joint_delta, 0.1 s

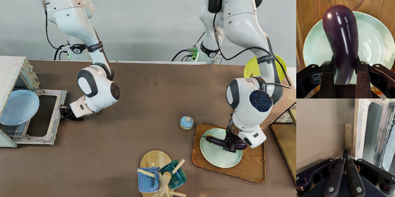R joints 13 24 7 -117 -53 107 53, 529 -396 9, 0 -76 -65, 1 -65 76, 0. L joints -32 32 25 -94 -13 122 -75, 673 343 45, -2 5 -100, 97 -26 -3, 32. Camera 1045 -51 890, -59 6 -81, 2 100 6

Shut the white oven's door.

R501498498498497499503499 L518522481509469524522468
